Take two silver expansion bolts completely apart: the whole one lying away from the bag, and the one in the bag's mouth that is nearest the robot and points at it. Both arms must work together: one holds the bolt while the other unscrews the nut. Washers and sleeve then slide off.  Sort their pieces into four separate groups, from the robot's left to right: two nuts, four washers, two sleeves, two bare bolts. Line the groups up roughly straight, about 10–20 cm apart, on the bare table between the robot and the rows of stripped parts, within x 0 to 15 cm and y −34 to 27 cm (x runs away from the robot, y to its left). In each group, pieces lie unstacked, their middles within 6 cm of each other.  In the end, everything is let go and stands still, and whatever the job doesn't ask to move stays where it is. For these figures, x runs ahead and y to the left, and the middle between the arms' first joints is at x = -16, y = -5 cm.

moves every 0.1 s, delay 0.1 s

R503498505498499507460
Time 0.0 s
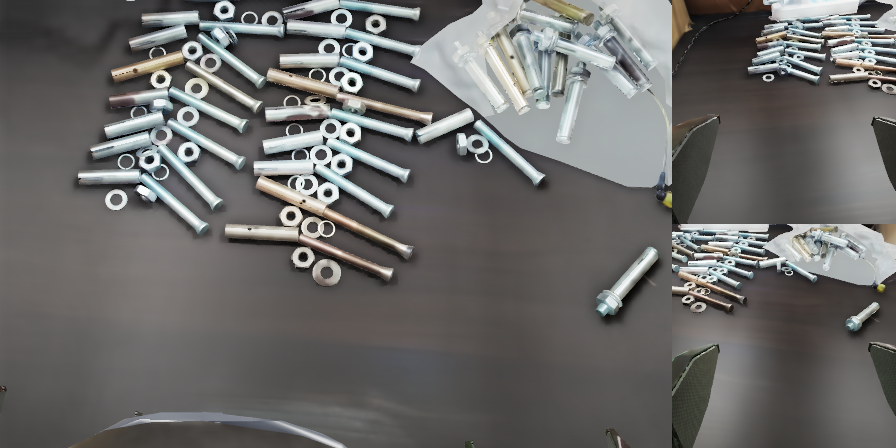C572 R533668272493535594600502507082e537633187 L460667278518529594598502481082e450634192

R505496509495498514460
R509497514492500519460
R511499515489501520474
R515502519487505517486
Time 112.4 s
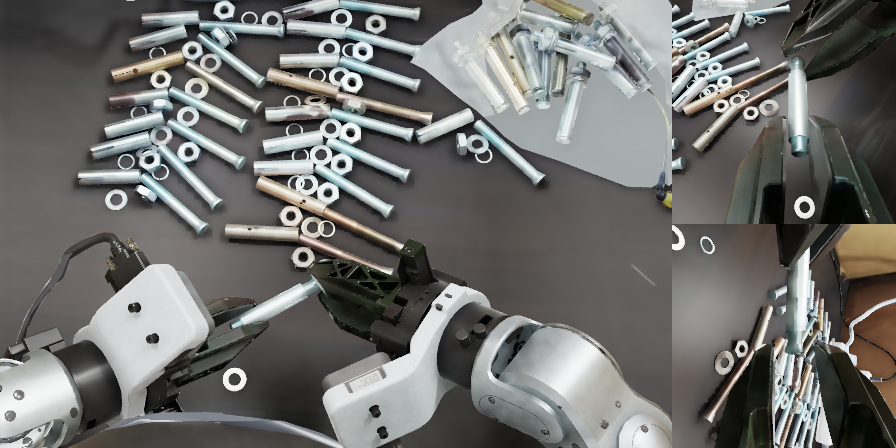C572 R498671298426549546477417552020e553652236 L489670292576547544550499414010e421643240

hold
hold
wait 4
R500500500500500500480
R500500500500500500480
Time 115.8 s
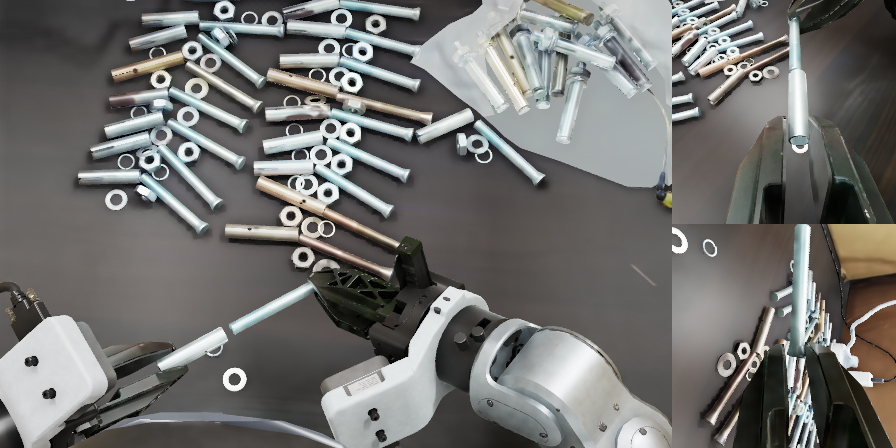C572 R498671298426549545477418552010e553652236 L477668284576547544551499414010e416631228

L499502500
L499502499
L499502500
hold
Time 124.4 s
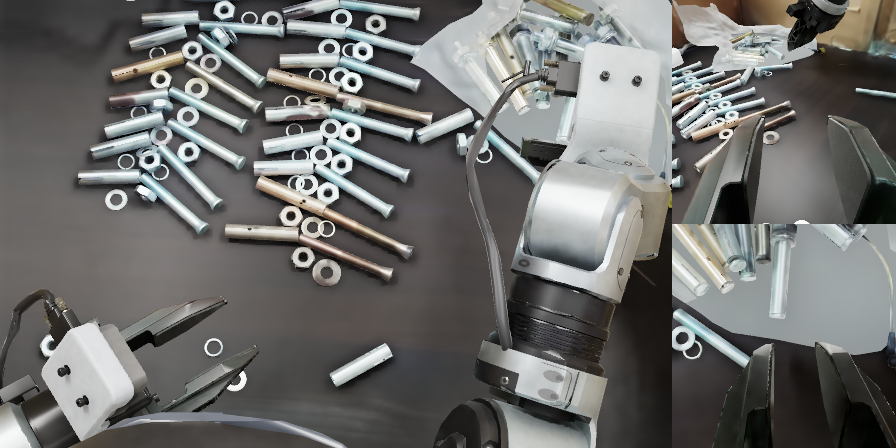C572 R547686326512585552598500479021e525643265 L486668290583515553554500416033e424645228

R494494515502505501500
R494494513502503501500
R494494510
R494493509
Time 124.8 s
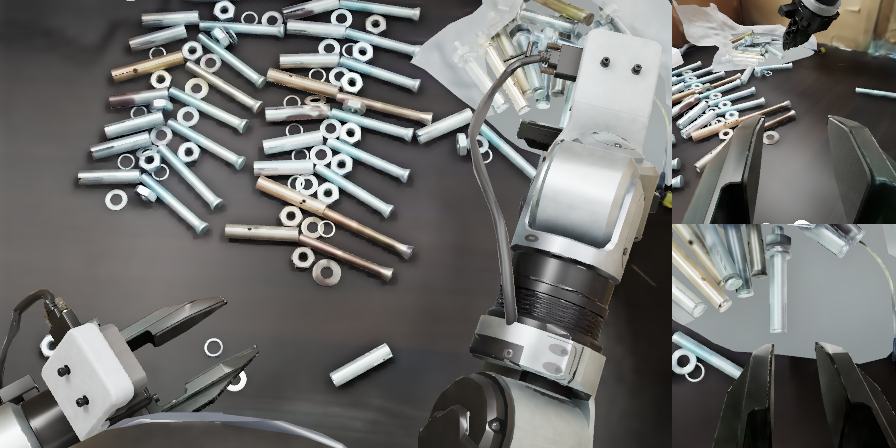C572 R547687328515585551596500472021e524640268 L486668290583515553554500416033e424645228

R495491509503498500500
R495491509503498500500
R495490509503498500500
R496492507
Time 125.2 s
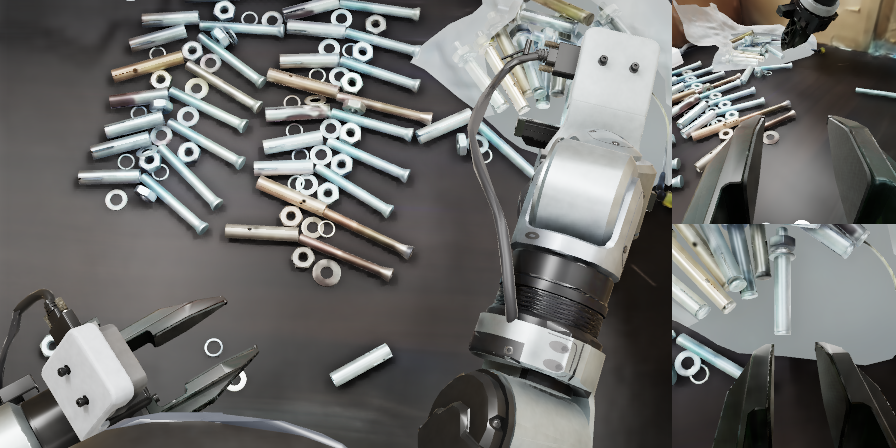C572 R546686329514585551596501472021e524640268 L486668290583515553554500416033e424645228

R498495504
R499498502
hold
hold
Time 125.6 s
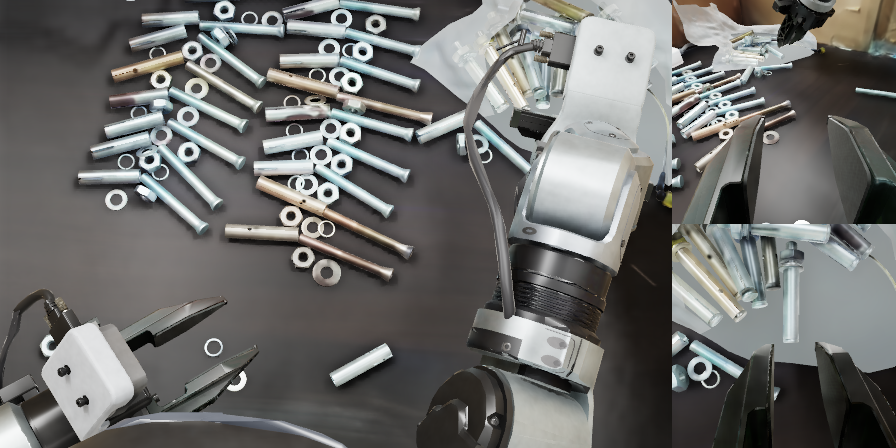C572 R545685330514584553596502473021e524639268 L486668290583515553554500416033e424645228

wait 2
R501505503
R501509505
R501512505
R500512503500501501500
R500511503
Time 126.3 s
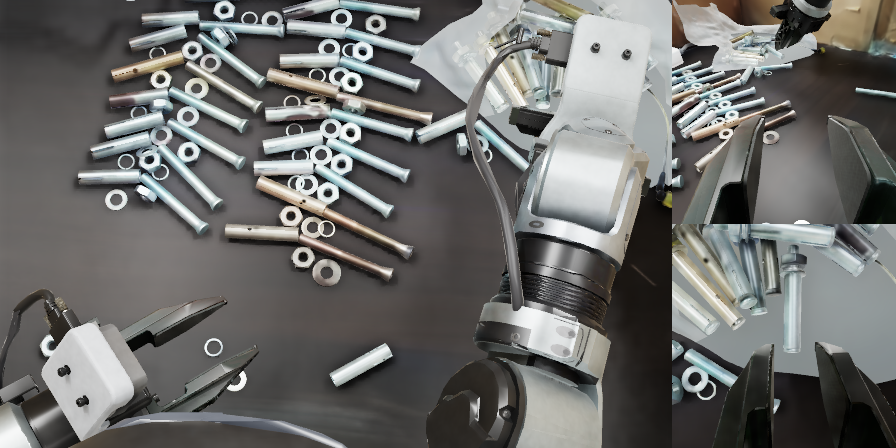C572 R546687331514584553596501473021e525638269 L486668290583515553554500416033e424645228

R500510502
R500510501
R499510500
R500508499
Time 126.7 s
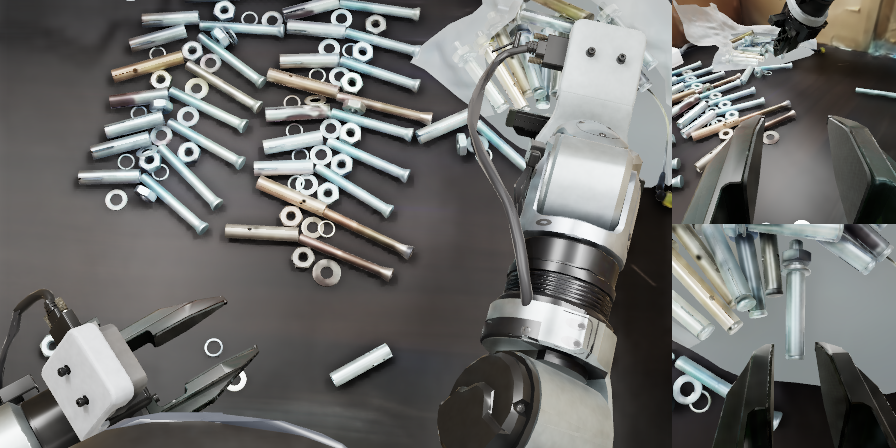C572 R546690332514584553596501473021e527638269 L486668290583515553554500416033e424645228

R500505499
R501503499
R501503498
R501502498
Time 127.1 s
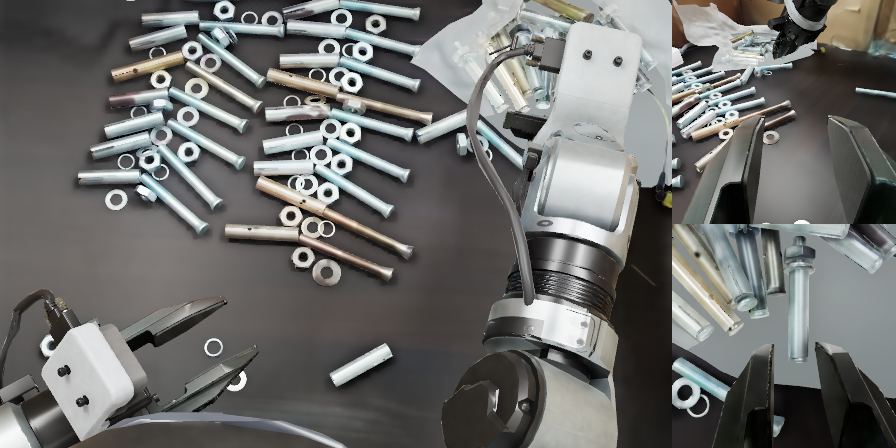C572 R546692333514584553596501473021e527638270 L486668290583515553554500416033e424645228

R500501499
R501502498
R500501499
hold
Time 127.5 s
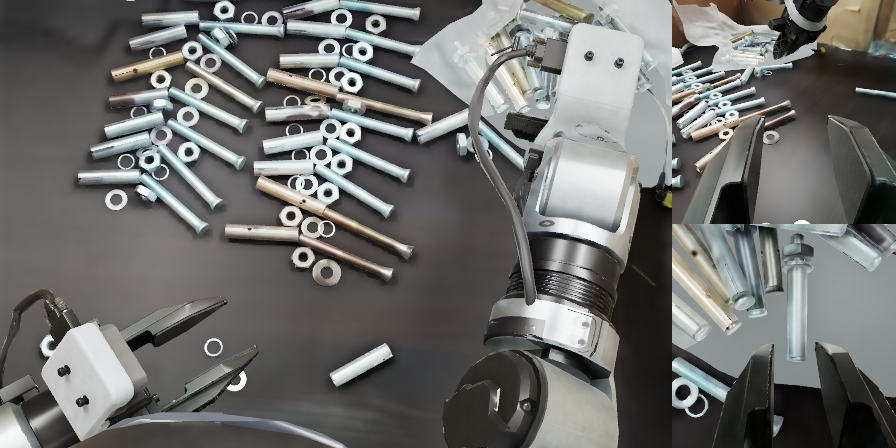C572 R546692332514584553596501473021e527638270 L486668290583515553554500416033e424645228

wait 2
R499502499
R499504499
R499504499499501500479
R499504499499500500479
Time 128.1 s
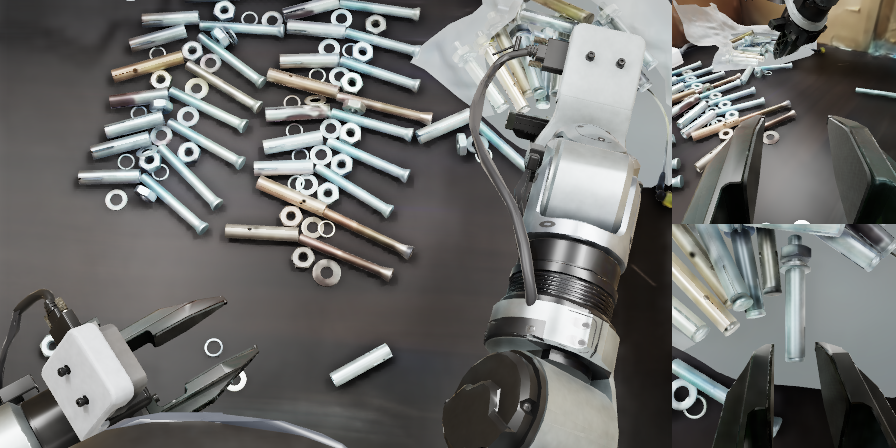C572 R546692333515583553596501472016e527638270 L486668290583515553554500416033e424645228

R497504499499500501491
R497503498499499501491
R497503498499499501491
R497503498
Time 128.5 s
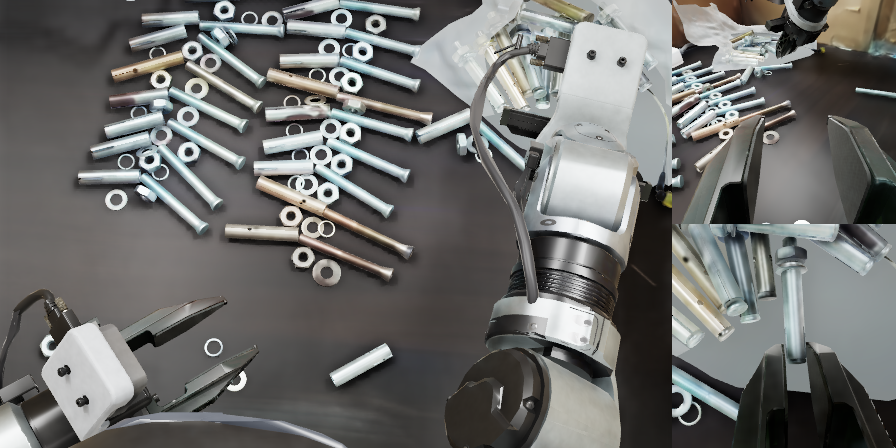C572 R547692333516583553596500471011e527637270 L486668290583515553554500416033e424645228

R497503498
R497503498
R498503498
R498503498
R498502498
R498502498
R498502498
R497500493
R495498488
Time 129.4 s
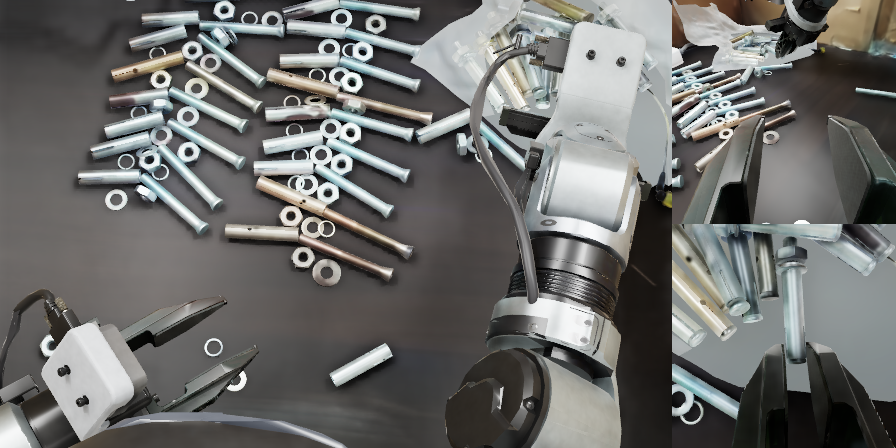C572 R546692333515583554596501472011e527638269 L486668290583515553554500416033e424645228

R496488484
R497479484
R499473487501498498491
R500468493504495496491
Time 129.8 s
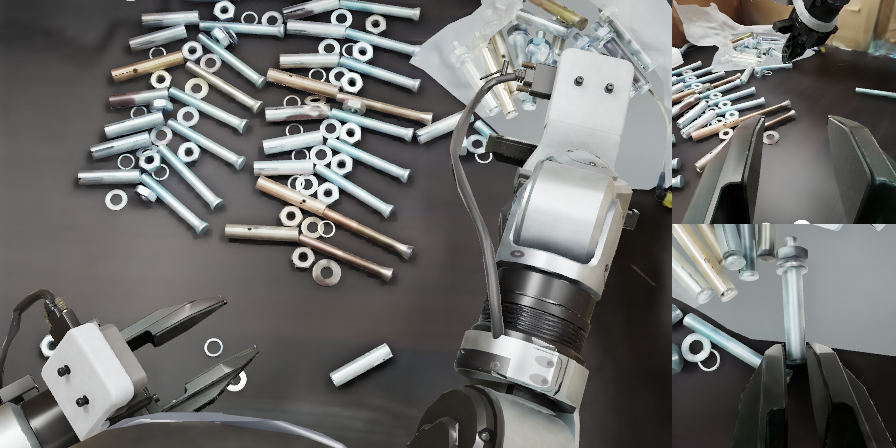C572 R542691326511586550596504473011e523642265 L486668290583515553554500416033e424645228

R500472498508488494491
R497478501510482493491
R495482503511478492491
R495481505513477491491
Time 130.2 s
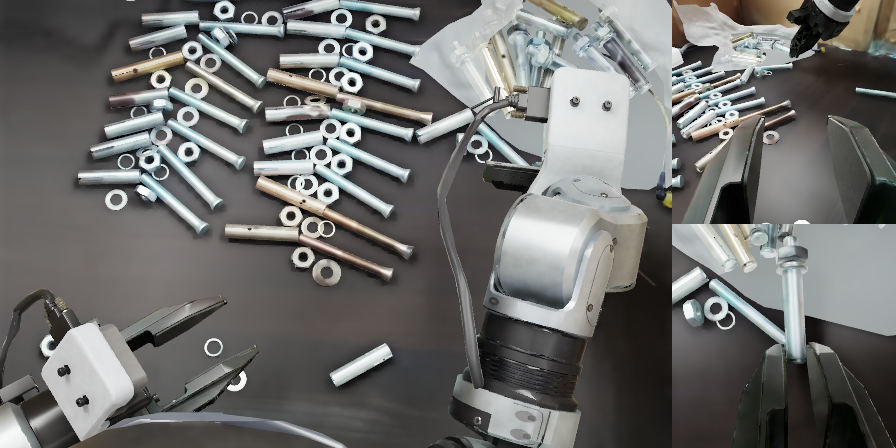C572 R541686322505583555599503487011e523647260 L486668290583515553554500416033e424645228

R493482506513477492491
R496484507511484494491e508508489 Le500500500
R495484507511484494491
R494486503511482493491
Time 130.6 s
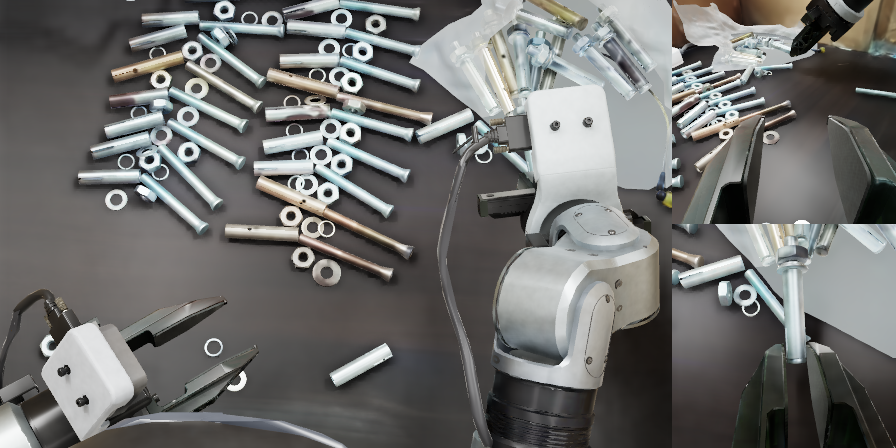C572 R538684321494578563599499510011e527652253 L486668290583515553554500416033e424645228

R494486501512479492491
R491485502513477493491
R489485502514477494491
R488485501514477494491
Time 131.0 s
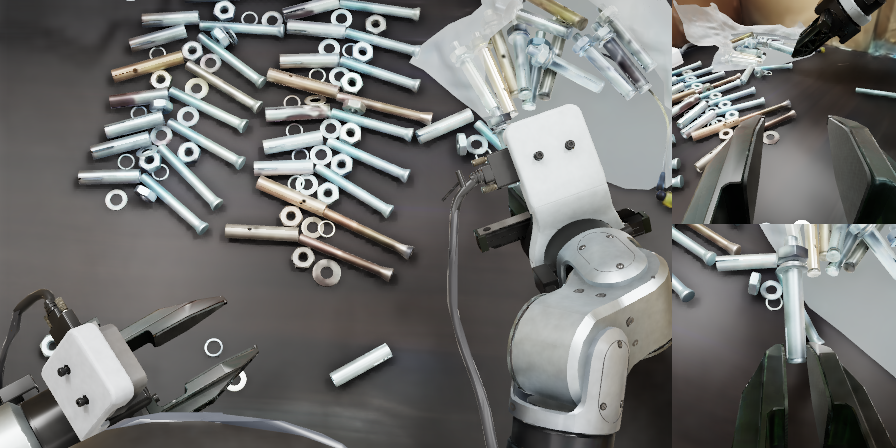C572 R535683319483572567594492533011e530655248 L486668290583515553554500416033e424645228

R488485501514477494491
R489485500514477493491
R488486499514477494491
R487485499514477494491
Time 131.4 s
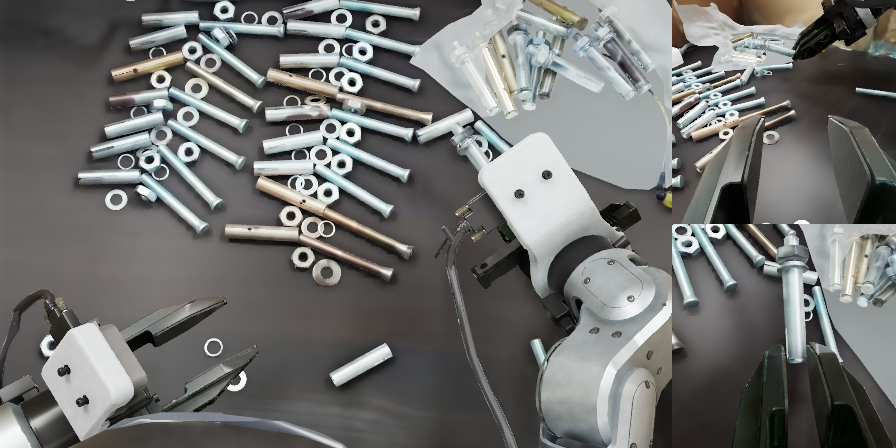C572 R531682317468566568581482555011e535656242 L486668290583515553554500416033e424645228

R487486498515477494491
R488488497514478494491
R488489496514478495491
R487488495515479495491
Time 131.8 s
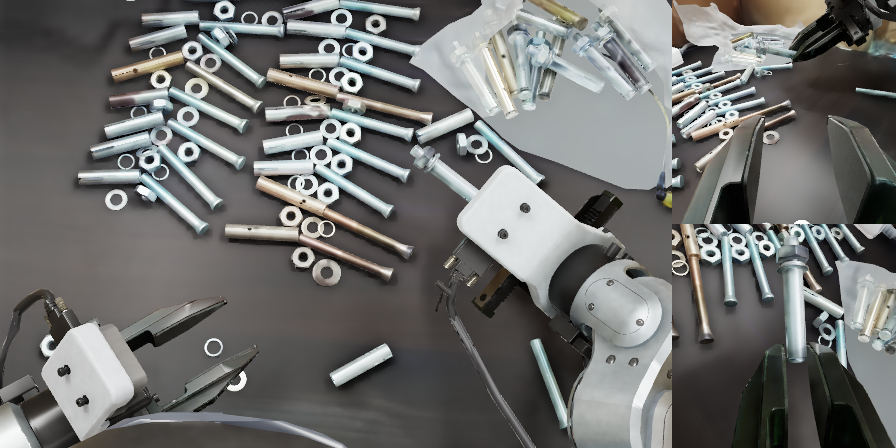C572 R526680315453559566563470572011e540656239 L486668290583515553554500416033e424645228

R486488494515479496491
R487488494515479496491
R487488495515479496491
R486488494516479496491
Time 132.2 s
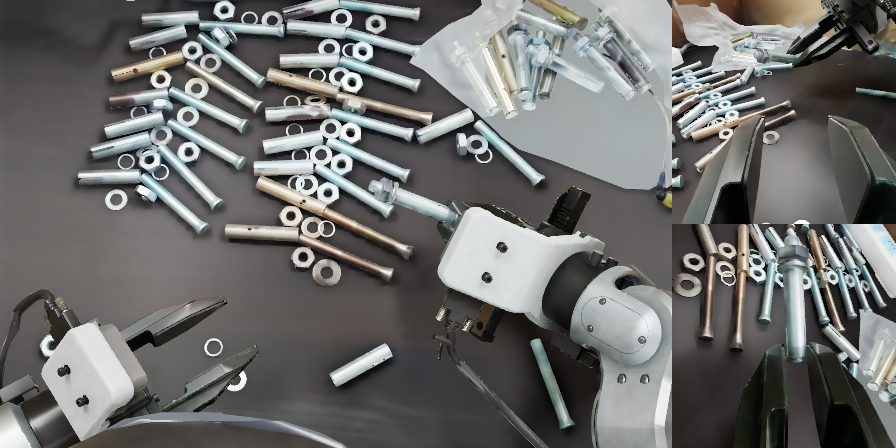C572 R520679312439554559540457581011e544656238 L486668290583515553554500416033e424645228

R485487494517480496491
R485486493517480497491
R484486492518480497491
R483485492518481498491
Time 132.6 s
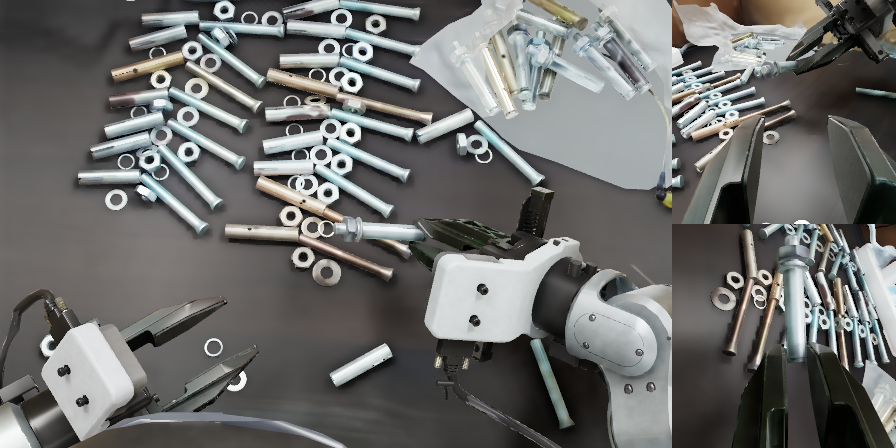C572 R514677308428549549517444581011e547654239 L486668290583515553554500416033e424645228

R483486491519481498491
R483486491518482499491
R485488492517485499491
R488489494514488499491
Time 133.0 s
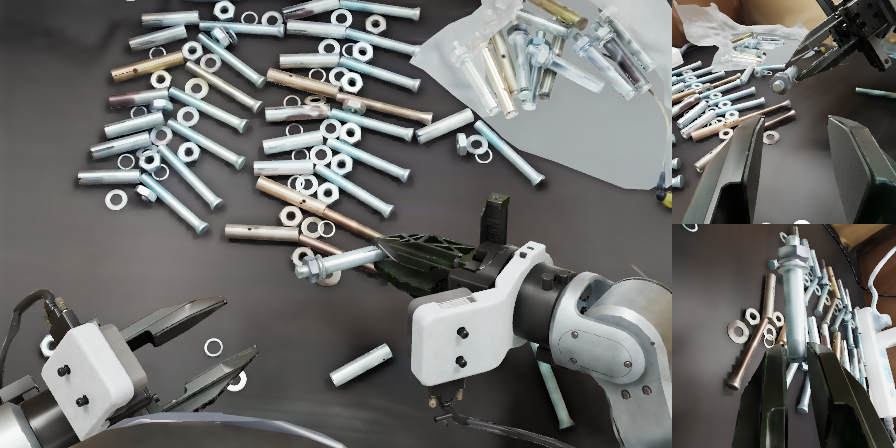C572 R507675304419543540499430572011e549653241 L486668290583515553554500416033e424645228

R492489496512491500491
R494489497511493500491
R495490498510495501491
R496490499510496501491
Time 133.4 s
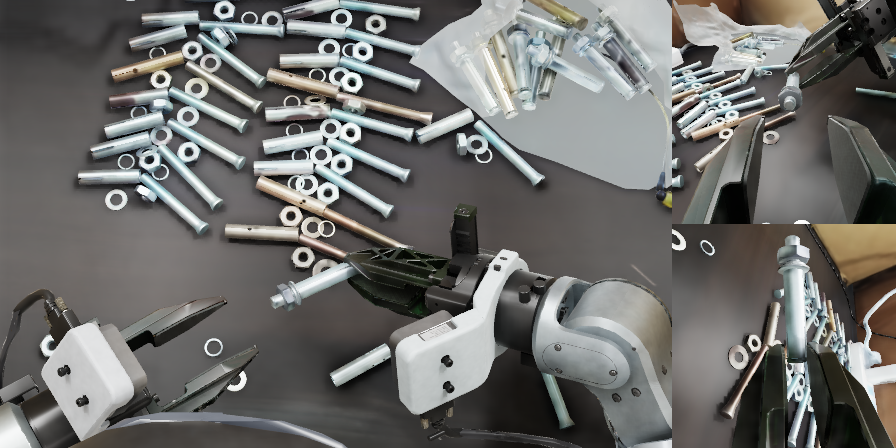C572 R503674301415540534490424564011e549653242 L486668290583515553554500416033e424645228

R496490499509496501491
R496490499509496501491
R497490500508497501491
R499491502506498502491
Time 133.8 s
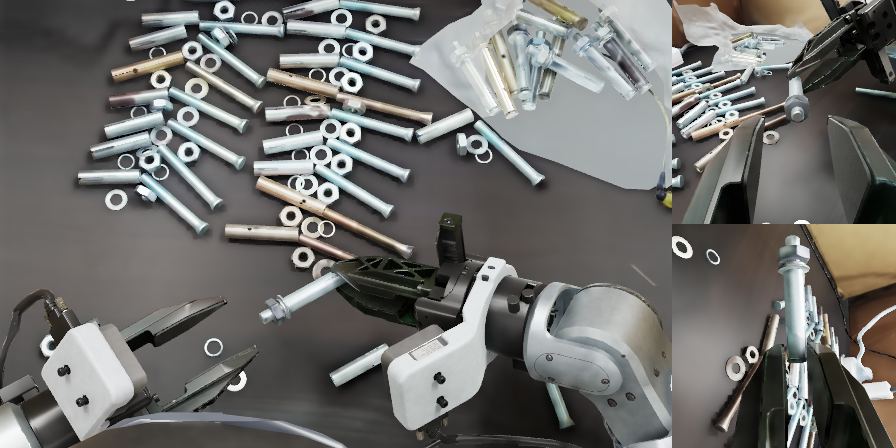C572 R501673300413538532486420558011e549652243 L486668290583515553554500416033e424645228

R500491503504500502491
R502491503504500502491
R502491504504501502491
R503491504503501502491
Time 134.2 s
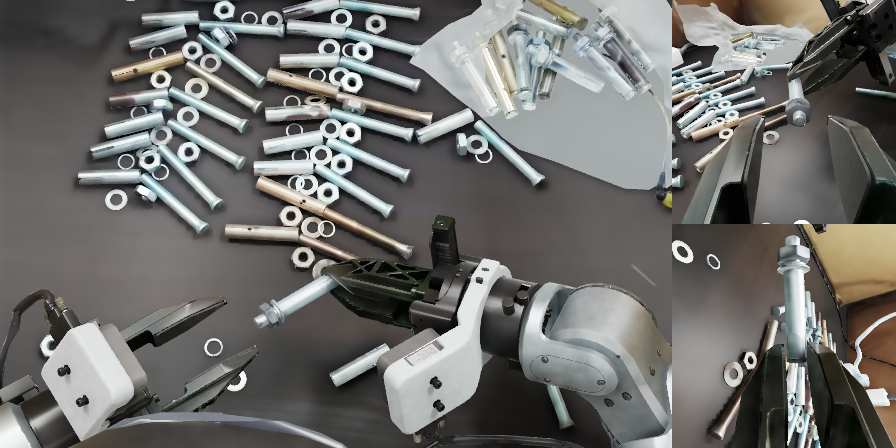C572 R500673299413537531485419556011e549652243 L486668290583515553554500416033e424645228

R503491504503501502491
R503492503503501502491
R502493503
R501496502
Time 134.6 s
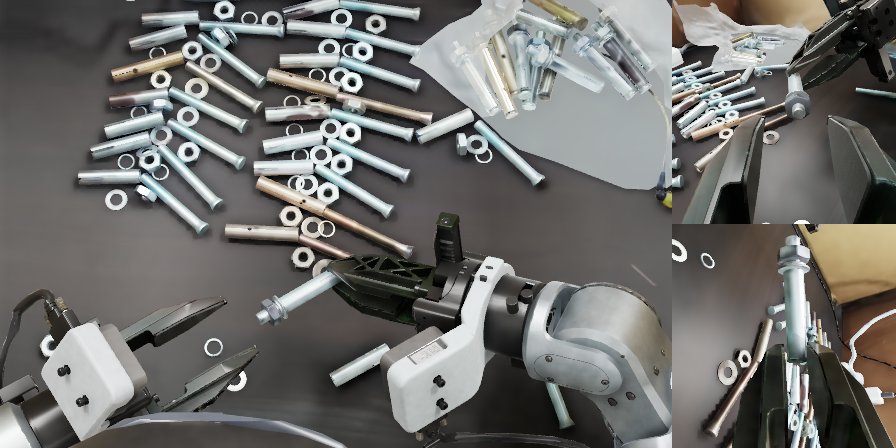C572 R501672300412536532487418555011e549652243 L486668290583515553554500416033e424645228

R501498501
hold
hold
hold
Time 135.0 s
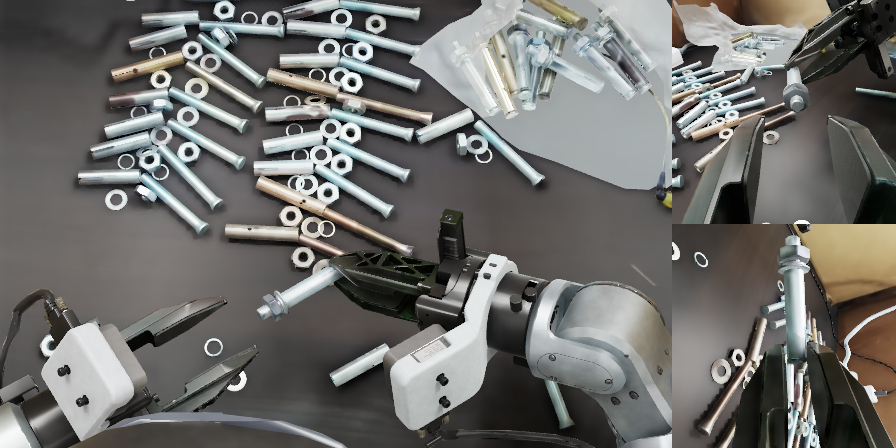C572 R501671300412535533487417554011e549652243 L486668290583515553554500416033e424645228

hold
L500500500520504512500
L500500500541507524500
L500500499556510533500
L501500498559510535500
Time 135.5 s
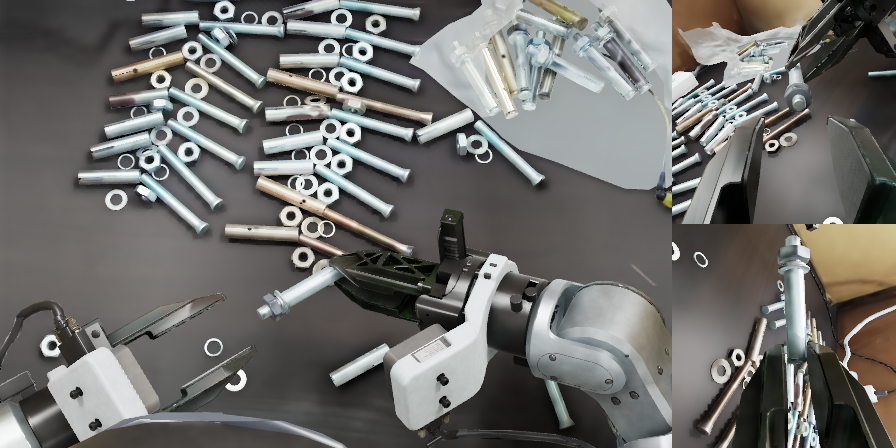C572 R501671300412535533487417554011e549652243 L486668290583515553547531418033e424646229

L501500498559511536500
L502500498559511536500
L501501498560511536500
L501501498560510536500
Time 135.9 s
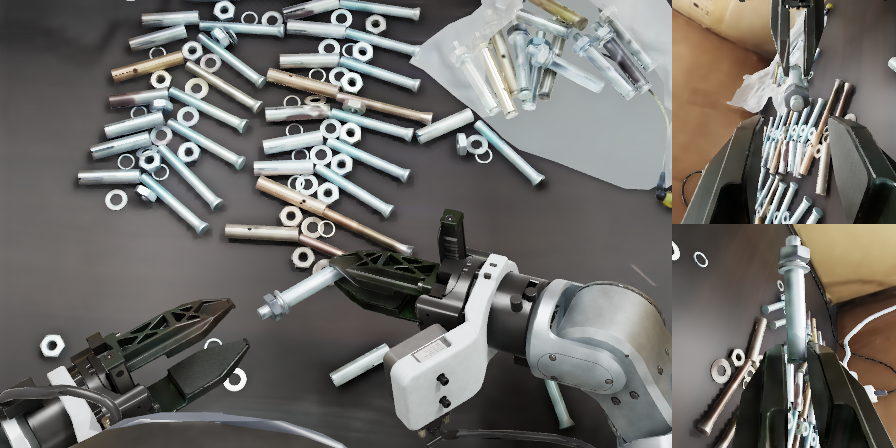C572 R501671300412535533487417554011e549652243 L486668290583515553511590458033e424646230

L505500501545508528500
L508500506530504520500
L507498506515501509500
L507499504510500506500
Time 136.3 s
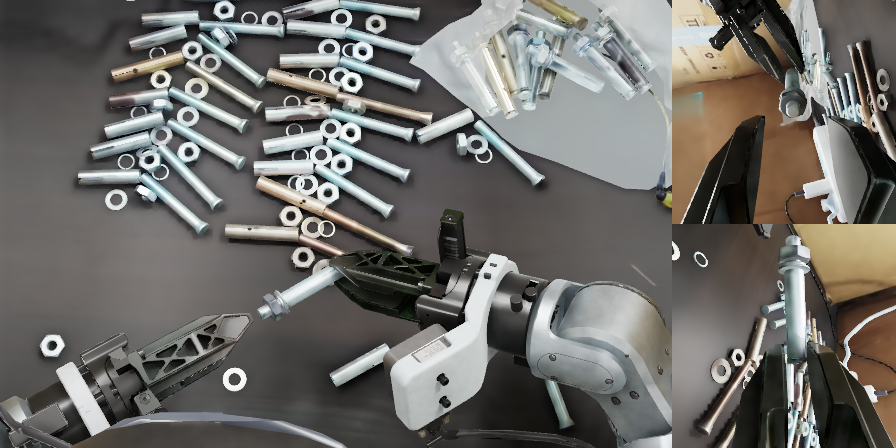C572 R501671300412535533487417554011e549652243 L488668291583516553477597506033e425647230

L507500503508501506500
L508500503509501506500
L508501503508501505500
L509501503508501504500
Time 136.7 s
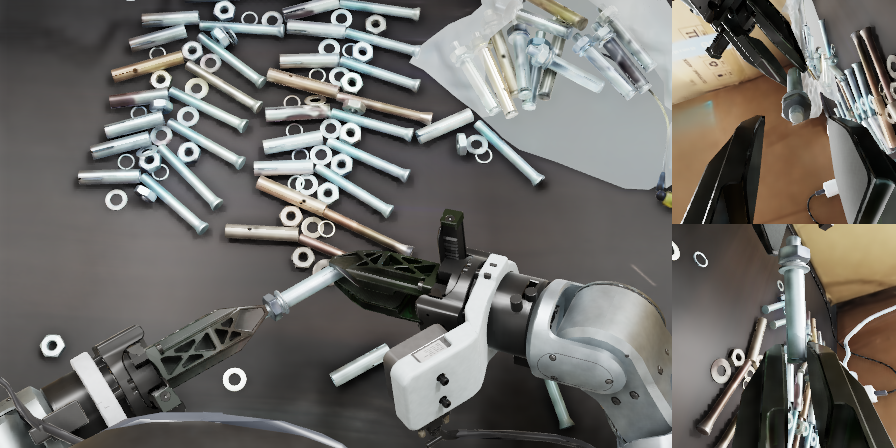C572 R501671300412535533487417554011e549652243 L489668292582517554470594517033e426649231

L508501503506502503500
L505501501504501502500
L502501499
hold
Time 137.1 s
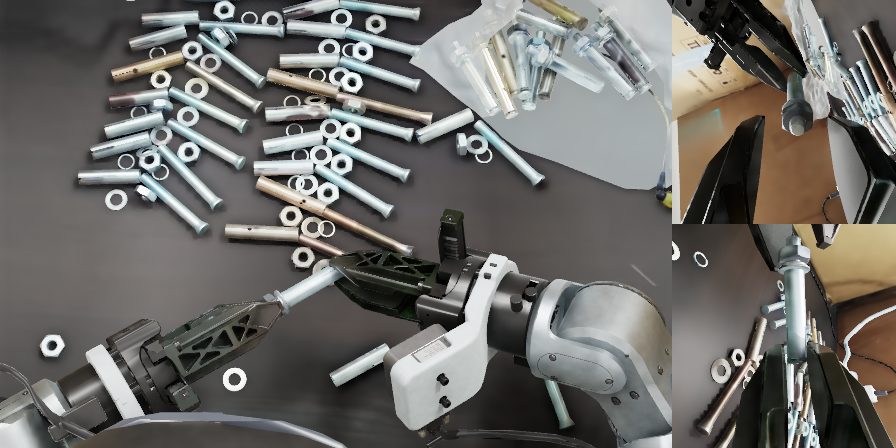C572 R501671300412535533487417554011e549652243 L491668294582516554466591523033e427650232

L502499499
L502499499
L502499499
hold
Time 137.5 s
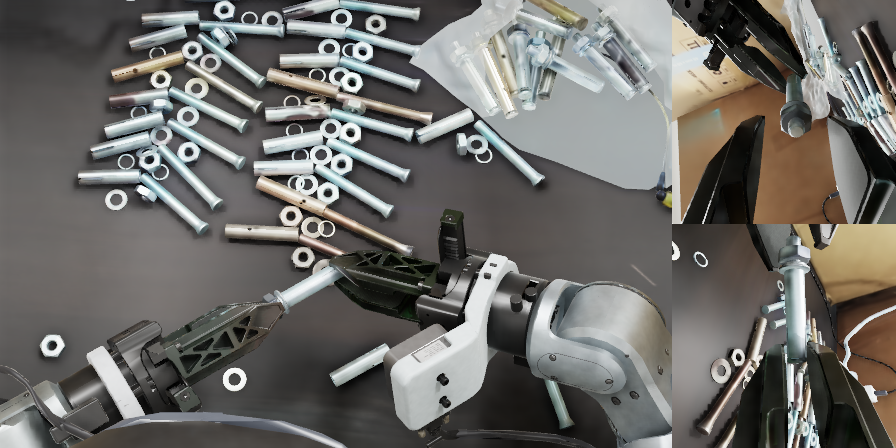C572 R501671300412535533487417554010e549652243 L491668293582516554467591523033e428650232

hold
L501500500500500500488
L501500500500500500488
L501500500500500500480
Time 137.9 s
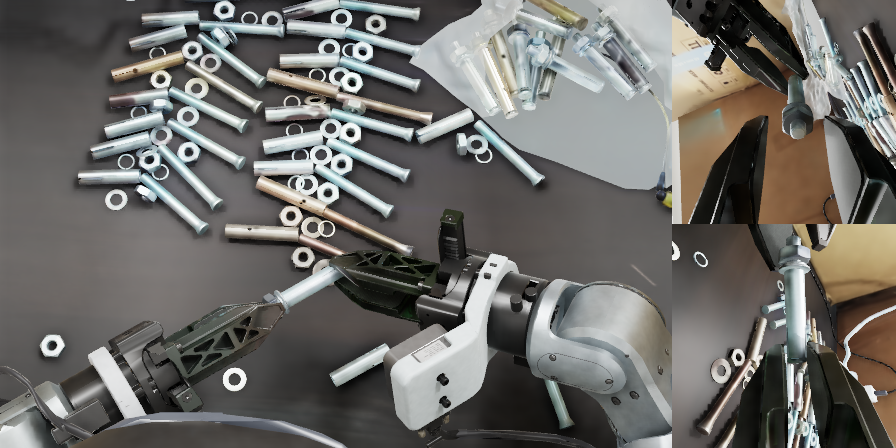C572 R501671300412535533487417554010e549652243 L492668293582516554467591523026e428650232

L500500500500500500486
L500500500500500500492
L500500500500500500494
L500500500500500500494
